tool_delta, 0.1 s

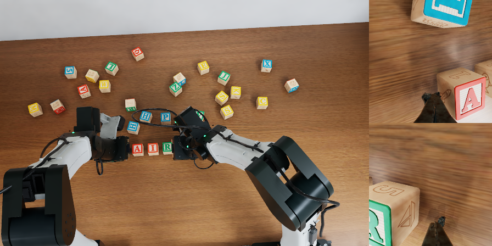R -28 908 270, -41 90 15, 91 39 14, 0. L -183 902 267, 41 89 20, 91 -41 -2, 0. Camera 924, -1 93 37, 100 1 0

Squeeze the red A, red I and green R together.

R507494501502501499500
